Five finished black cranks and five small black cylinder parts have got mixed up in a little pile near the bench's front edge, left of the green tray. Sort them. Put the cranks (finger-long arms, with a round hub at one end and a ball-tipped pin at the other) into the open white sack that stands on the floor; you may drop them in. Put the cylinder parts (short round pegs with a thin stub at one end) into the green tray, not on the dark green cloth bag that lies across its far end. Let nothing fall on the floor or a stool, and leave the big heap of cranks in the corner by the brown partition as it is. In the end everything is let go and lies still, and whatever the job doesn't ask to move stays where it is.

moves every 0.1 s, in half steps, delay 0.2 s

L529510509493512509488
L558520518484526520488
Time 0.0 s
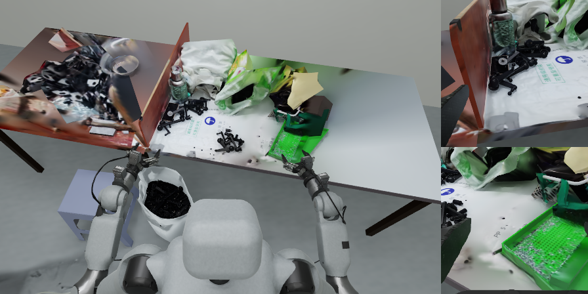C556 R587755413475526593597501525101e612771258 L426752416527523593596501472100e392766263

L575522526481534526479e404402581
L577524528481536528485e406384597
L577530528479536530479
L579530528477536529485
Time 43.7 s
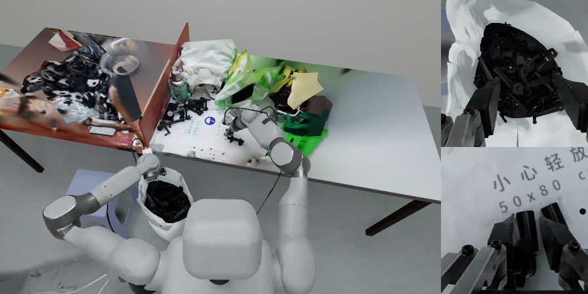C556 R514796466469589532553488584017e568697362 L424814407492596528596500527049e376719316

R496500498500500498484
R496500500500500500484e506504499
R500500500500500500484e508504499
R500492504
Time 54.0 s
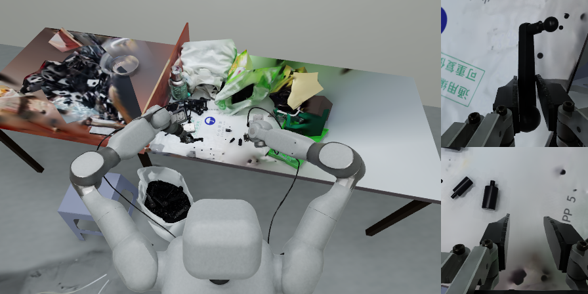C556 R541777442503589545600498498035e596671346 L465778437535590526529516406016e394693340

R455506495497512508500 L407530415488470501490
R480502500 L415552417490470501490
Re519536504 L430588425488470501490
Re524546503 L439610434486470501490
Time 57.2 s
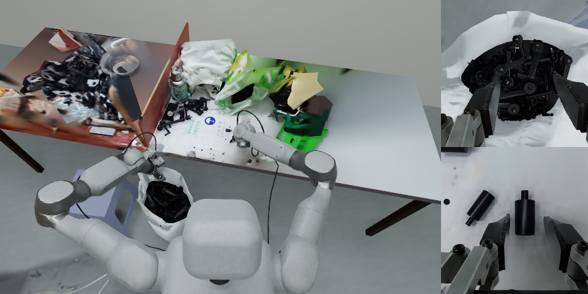C556 R534795452505590543599500489035e593702355 L430815407520596521573500432049e376698320

R498502500500500500467
R498502500500500500471
R498500500500500500482
R498500500500500500482
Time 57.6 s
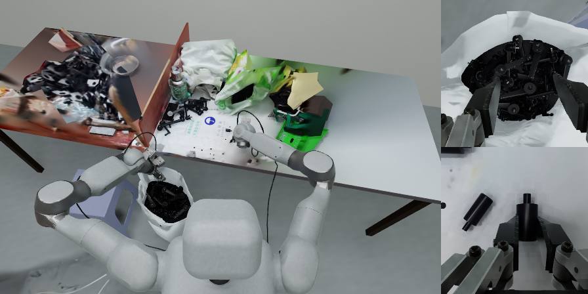C556 R534796452505590543599500489019e593703356 L430815407520596521573500432049e376698320

R498500500500500500482e502508500
R500480500e506502497
R500458500
R500434502
R498424504
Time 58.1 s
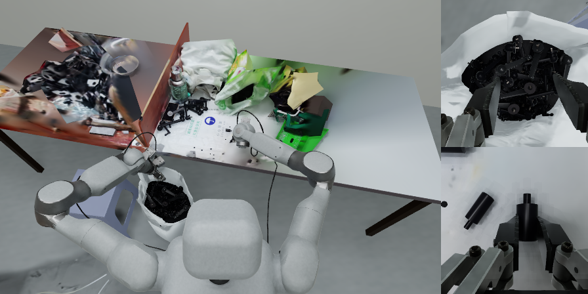C556 R534793452506590543599499488019e593702355 L430815407520596521573500432049e376698320

R498430504
R500438504e512492495
R500464502e510504497
R498486500
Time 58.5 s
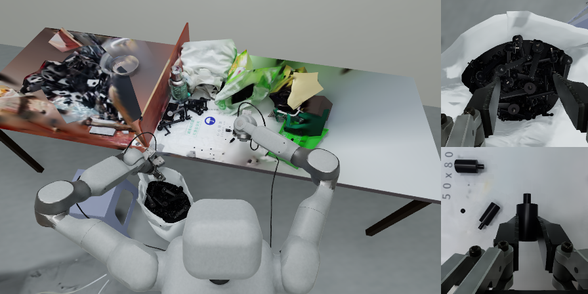C556 R534780452506590543599499489019e594698354 L430815407520596521573500432049e376698320

hold
hold
hold
hold
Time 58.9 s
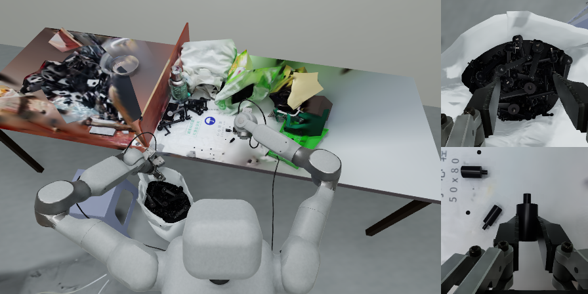C556 R534779452505590543599500489019e597698353 L430815407520596521573500432049e376698320

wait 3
R531500493
R563500485500498500490
R598498477500496500490
R611498470
R623498467500496500490
R621498467
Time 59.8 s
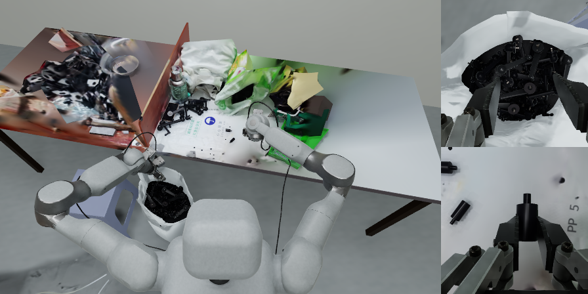C556 R552779448505590543600500490019e609698345 L430815407520596521573500432049e376698320

R621498467500496502490
R619498467500494502490
R623500467
R619502467500496500490
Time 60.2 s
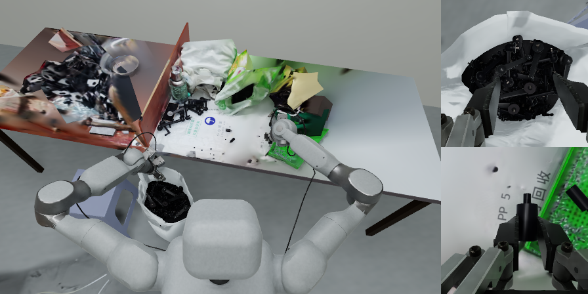C556 R577778441502590544600500494019e624696331 L430815407520596521573500432049e376698320

R606522473e525448449
R596536476500498496490
R557556486
R525564493
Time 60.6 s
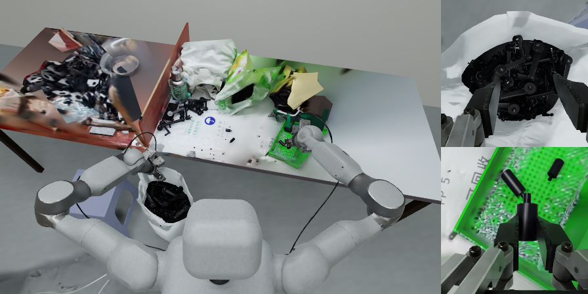C556 R597782436501590544600500498019e631692321 L430815407520596521573500432049e376698320

R502560498e490496517
R500546498e488488517
R502520502500500500514
R504504502500500500509
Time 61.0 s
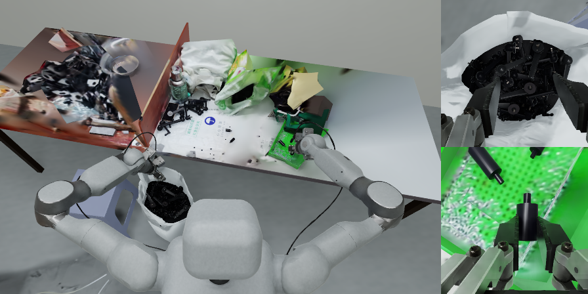C556 R600793435501590543600500497019e631693320 L430815407520596521573500432049e376698320

R502498504500500500507
hold
hold
hold
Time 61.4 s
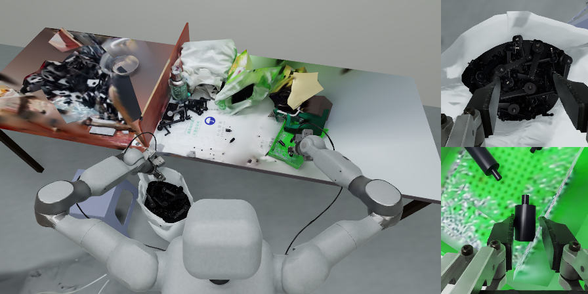C556 R601794435501590543600500497027e631692321 L430815407520596521573500432049e376698320

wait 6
R500464500500502500500
R500428500500506500500
R457408513502516500500
R413416517502524500500
R367450520502522500500
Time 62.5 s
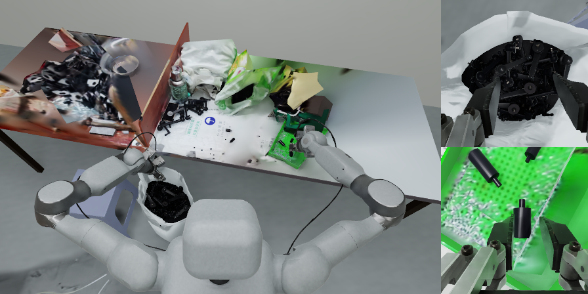C556 R600784435505591542599500489027e628688323 L430815407520596521573500432049e376698320

R359480519502524500500
R355502515500526500500
R357506515500526500500
R361504519500526500500e413550586
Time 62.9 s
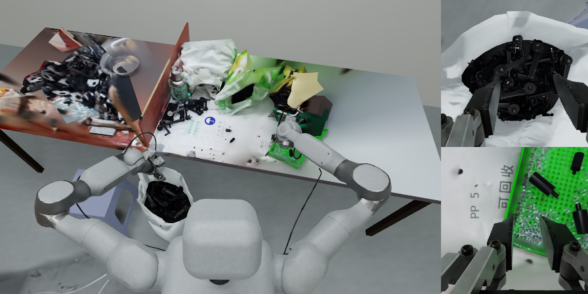C556 R572777439513590541596500470027e616685336 L430815407520596521573500432049e376698320

R363502521500526500500e406572582
R355508519500528504500
R355506519500528502500
R371502520500526500500e373560556
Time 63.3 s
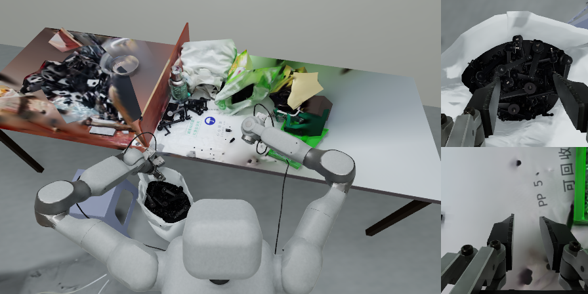C556 R545778443521590538588500452027e596692352 L430815407520596521573500432049e376698320

R387502520500526500500e380570541
R403512512499524506500
R419506513498520504500
R463502508500512500500
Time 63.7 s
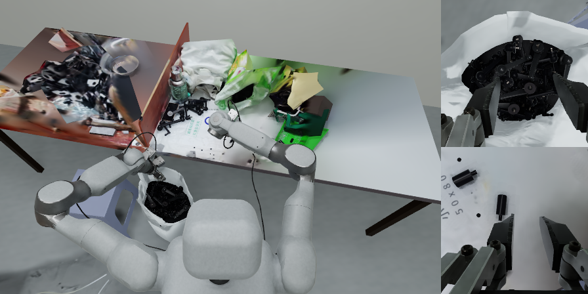C556 R520778446527590535579500439027e573700361 L430815407520596521573500432049e376698320

R490500503e484518502
R508502501e504518500
R502506498
R504502500
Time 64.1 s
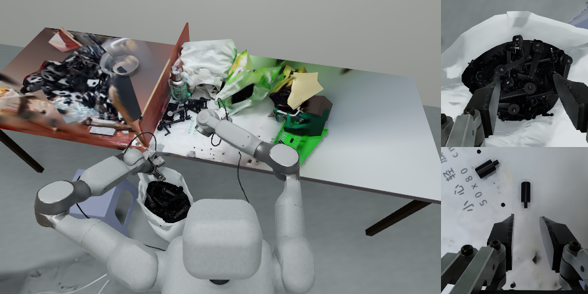C556 R515778447529590534576500435027e563703363 L430815407520596521573500432049e376698320

R504500500
hold
hold
hold
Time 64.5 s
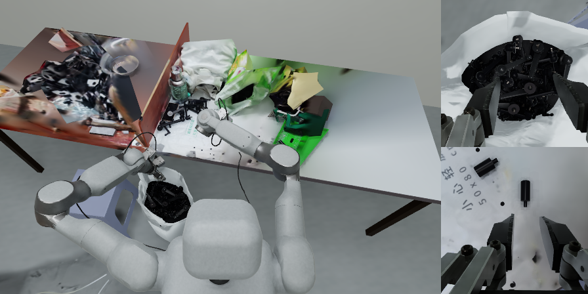C556 R515778447529590533576500435027e563704363 L430815407520596521573500432049e376698320

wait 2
R513520511
R527538523
R535558528
R533564529e502550498
R520542516e502540498
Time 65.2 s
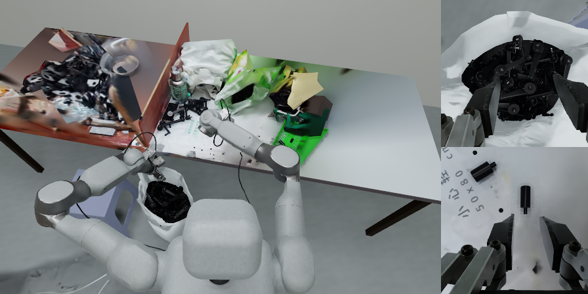C556 R519784451528590533576500435027e564707363 L430815407520596521573500432049e376698320

R507538507
R508536515
R509538513
R509532509
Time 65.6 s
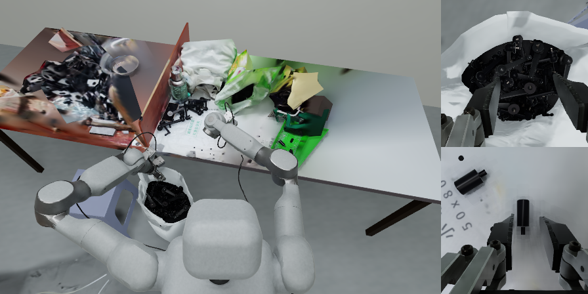C556 R523792454528590533576500435027e564713362 L430815407520596521573500432049e376698320

R501516506500498500494
R498506500500498500494
R496500500500498500474
R498498500500498500477
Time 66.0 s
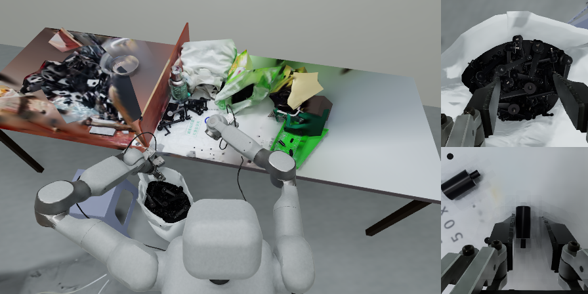C556 R524796456528590533576500435023e563715362 L430815407520596521573500432049e376698320

R498498500500500500487
R498500502500500500488e500508498
R498500502500500500488e500508498
R496502496
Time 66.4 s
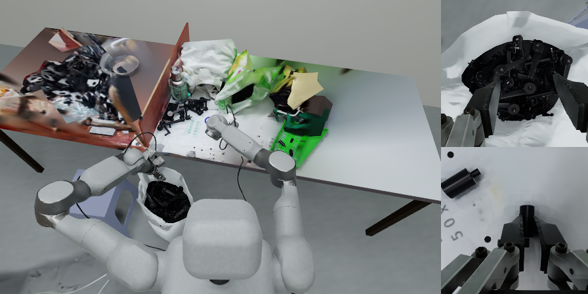C556 R524796456529590533576500435013e563716362 L430815407520596521573500432049e376698320

R498478498
R500456500
R498434504
R500428504
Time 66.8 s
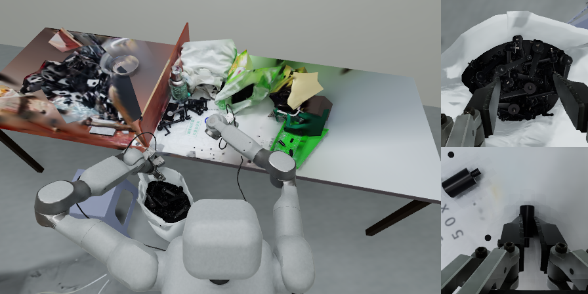C556 R523793455529590532576499435013e563714362 L430815407520596521573500432049e376698320

R500434504
R500440504
R502466502
R500486504
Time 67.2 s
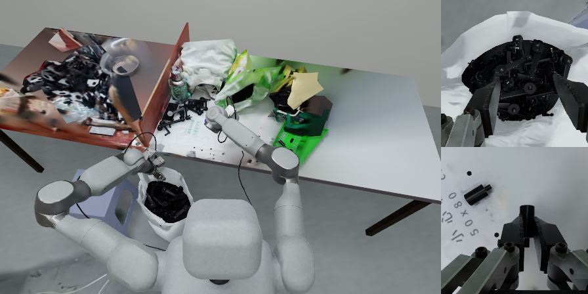C556 R524781455529590532576499435013e564709363 L430815407520596521573500432049e376698320

hold
hold
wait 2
R536500502500496500490
R572500500500492500490
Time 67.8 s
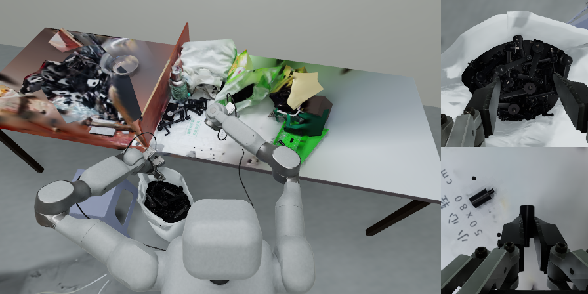C556 R523779456528590533576500435013e567708362 L430815407520596521573500432049e376698320

R615498502500490500490
R625496503500488500490
R633496502502486500490
R633496502502486500490
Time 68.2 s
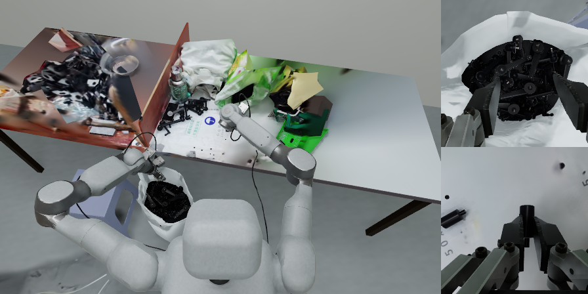C556 R544779456526590534580499440013e582708359 L430815407520596521573500432049e376698320

R633498500500486500490
R633496502500486500490e589508450
R637496502502486500490e581508447
R633502502500488502490
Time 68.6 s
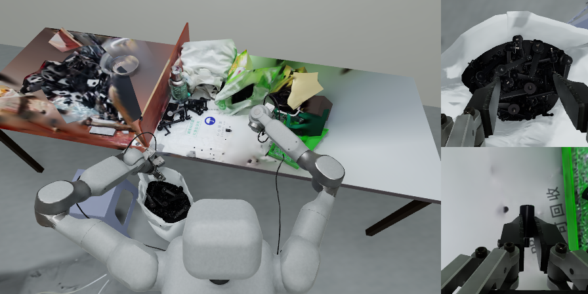C556 R571778457523590537586499449013e603707350 L430815407520596521573500432049e376698320

R619518501500488500490
R609532503500490500490
R568558497
R536572496500498500490
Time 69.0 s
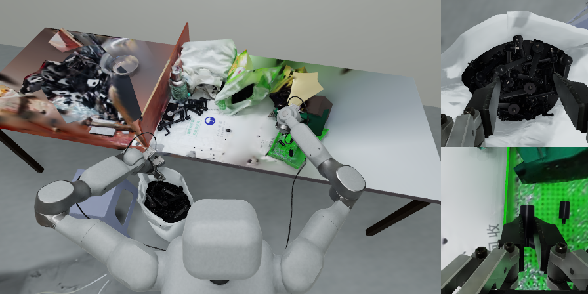C556 R595781458518590540591500458013e614709342 L430815407520596521573500432049e376698320

R504566496
R504550496
R504524500500502498514e494494505
R502510500500502498509e496488504
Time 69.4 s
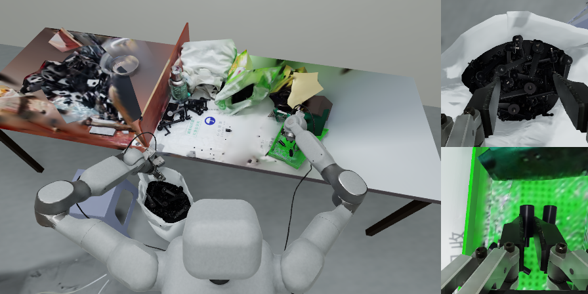C556 R599793457517590540591501459013e616712340 L430815407520596521573500432049e376698320

R500496504500500500507
R500496504
hold
hold
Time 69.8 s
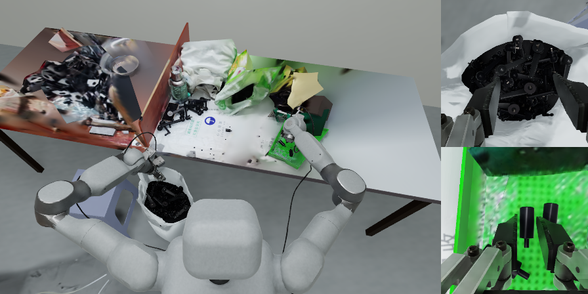C556 R600794457518590539591500458021e616711340 L430815407520596521573500432049e376698320

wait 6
R500466500502492498500
R500434500502484498500
R478418504506468499505
R456422507508454499505
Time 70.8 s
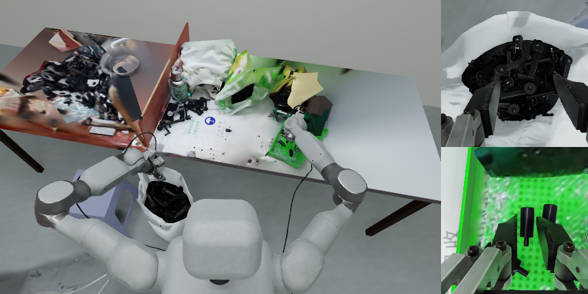C556 R599789457517590540593499464021e617707339 L430815407520596521573500432049e376698320

R426450506506450499506e495386494
R424470506505450493500e479400506
R416494505505448491500
R414504503506450495500
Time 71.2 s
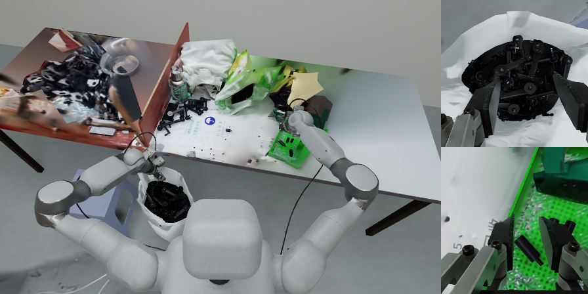C556 R585777459501587548600500498027e618694338 L430815407520596521573500432049e376698320

R410508504506450497505
R408508506506450497505e466478524
R408506508506450497506e457474529
R416504509506450495500
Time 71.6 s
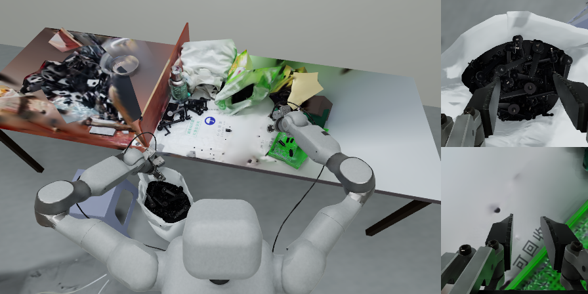C556 R565778460483585550594498535031e612688341 L430815407520596521573500432049e376698320

R417502511506450495500
R413504511508450497500
R413508511508452497500
R417510511506452497500e432510541
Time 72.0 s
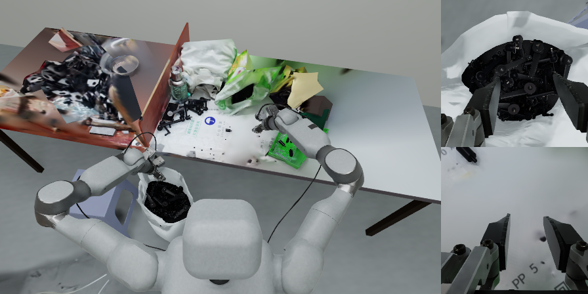C556 R546778462467583545573493568034e602686348 L430815407520596521573500432049e376698320

R421506512506456497500
R435506515506460495500
R469504511504480498500
R497504508
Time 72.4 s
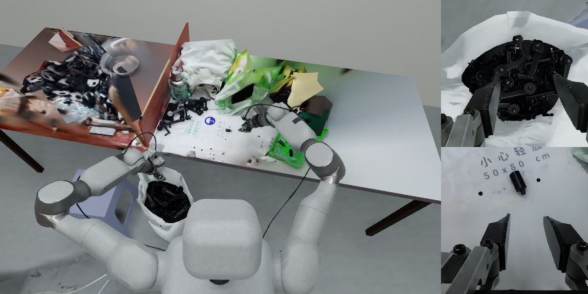C556 R529779463455583534546489588034e591687354 L430815407520596521573500432049e376698320

R509502505
hold
hold
hold
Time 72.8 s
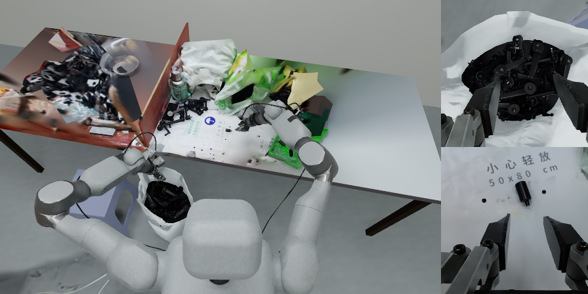C556 R528779464456583535545487588034e588689356 L430815407520596521573500432049e376698320

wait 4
R483516510
R466532520500502500500
R452550523498504500500
R455554527
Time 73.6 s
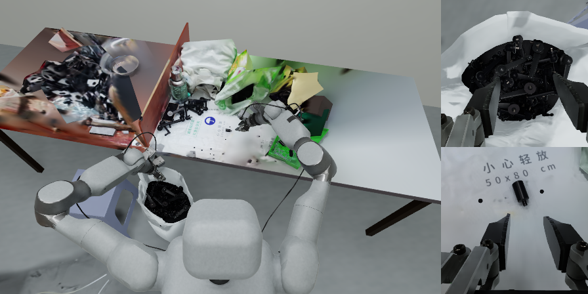C556 R526782466456583535546487588034e584692357 L430815407520596521573500432049e376698320

R469550525
R474544521e465556512
R482532518e475546507
R483524512
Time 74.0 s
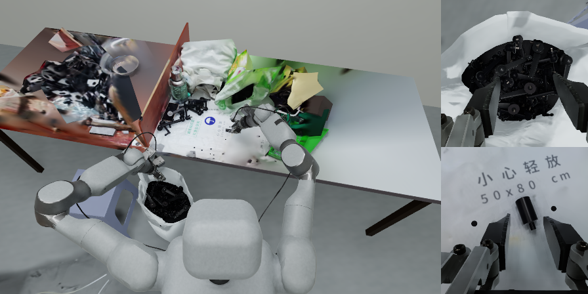C556 R519793470457583535547487588034e575701361 L430815407520596521573500432049e376698320

R491512507500502500495
R496502504502500500495
R496498500500500500467
R496498498500500500469
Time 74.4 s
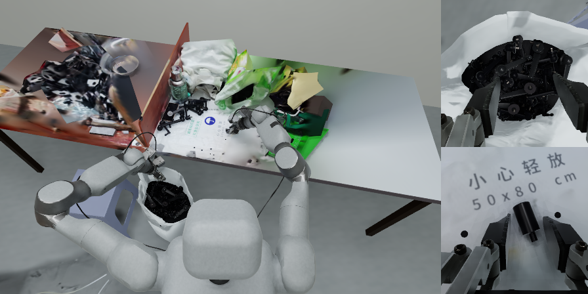C556 R517796472457583536548488587031e572707362 L430815407520596521573500432049e376698320

R496498498500500500480
R496498498500500502485
R498498500500500500485
R500498500500500500485
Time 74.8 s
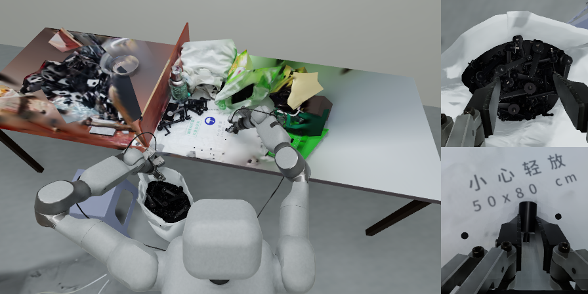C556 R516796472456583535548488587016e572706362 L430815407520596521573500432049e376698320

R500476500
R500456500
R500436502
R498432500
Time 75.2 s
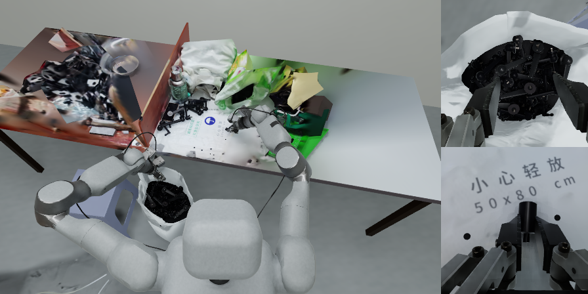C556 R517792472456583536548488587016e573704362 L430815407520596521573500432049e376698320

R496436500e515474494
R498444498e515480494
R494468499
R496488498
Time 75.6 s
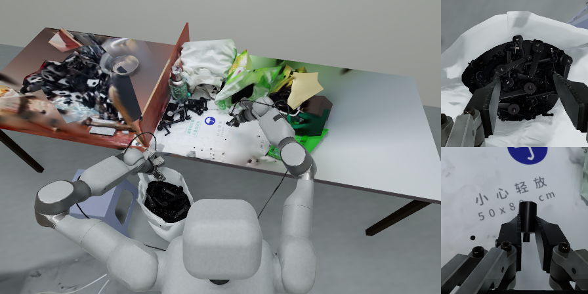C556 R517780472457583536548488587016e575698361 L430815407520596521573500432049e376698320

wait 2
R498504498
R498504498
R500502498
hold
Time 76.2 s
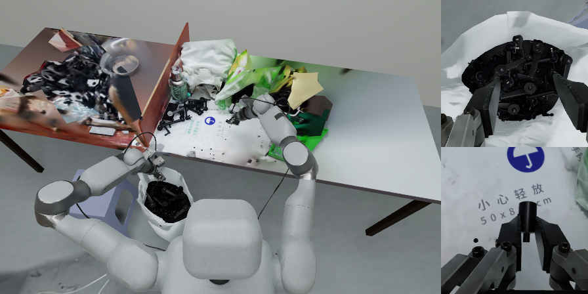C556 R517778472456583536548488587016e576697361 L430815407520596521573500432049e376698320

hold
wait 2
R533500484500506500490
R567500469500512500490
R601498451500518500490
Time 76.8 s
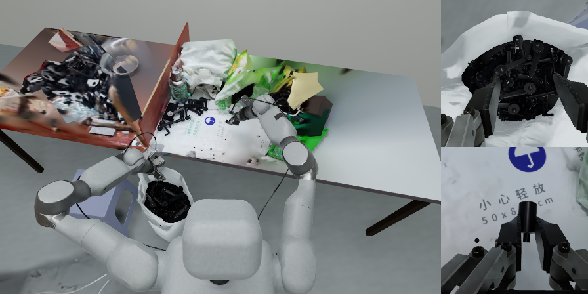C556 R518778471457583536549488586016e581696358 L430815407520596521573500432049e376698320

R606498436498520500490
R609498428498520502490
R611498430500522502490
R613502432498522502490
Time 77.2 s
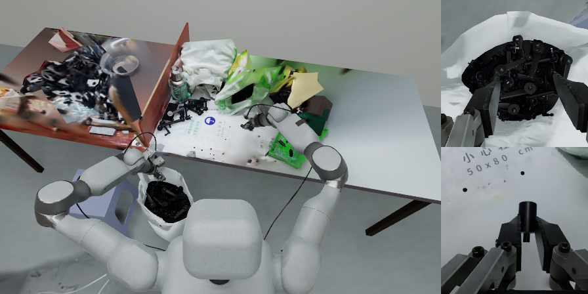C556 R542778462464583543562487577016e603691348 L430815407520596521573500432049e376698320

R611502430498520500490
R618502433500522500490
R618502433500522500490
R606518440498522500490
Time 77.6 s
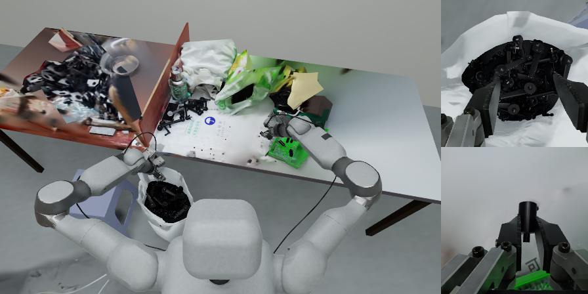C556 R568778449471582549574487566016e622689332 L430815407520596521573500432049e376698320

R593532448498520500490
R555556464498512502490e519506470
R524570481500506502490e502508498
R505564491
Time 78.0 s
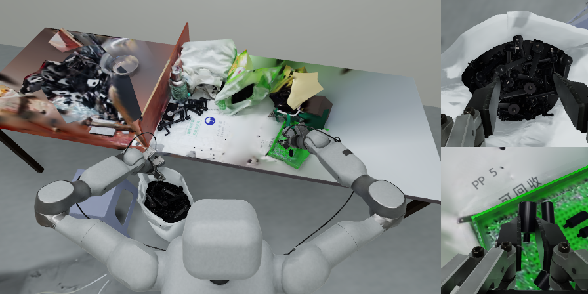C556 R586783440477582552583488555016e631691320 L430815407520596521573500432049e376698320

R499552494
R500528498498500498514
R502512500498502498509
R502502502500502500507
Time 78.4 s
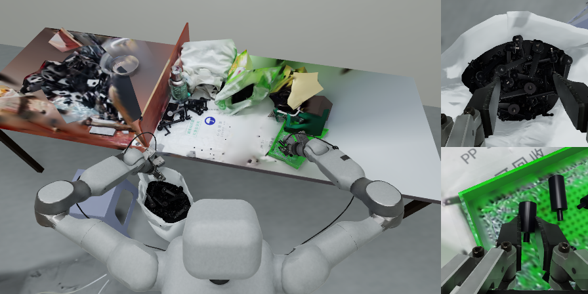C556 R587793439478583552583488554017e631693320 L430815407520596521573500432049e376698320

hold
hold
hold
hold
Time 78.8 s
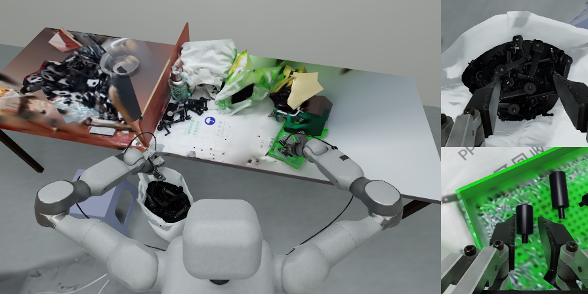C556 R587793439478583552583488554024e632692319 L430815407520596521573500432049e376698320

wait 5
R503476494506500499500
R507452487510500499500
R504430481514498499500
R500424478514498497500
R500430478514498497500
R496438482512498499500
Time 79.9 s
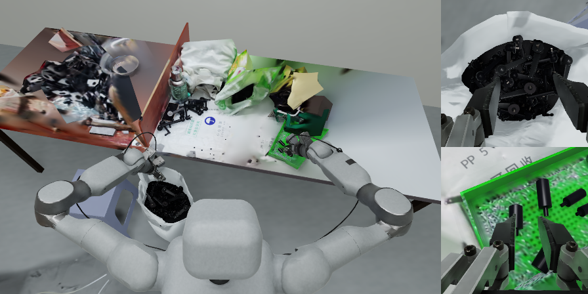C556 R590782436480578559584482552024e636692312 L430815407520596521573500432049e376698320

R495464488506498499500
R494486497
R494496499
R496498498
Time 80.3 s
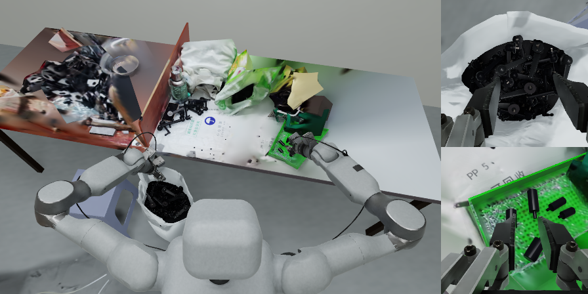C556 R590774434480575563583478551024e638692305 L430815407520596521573500432049e376698320

R496498498
hold
hold
hold
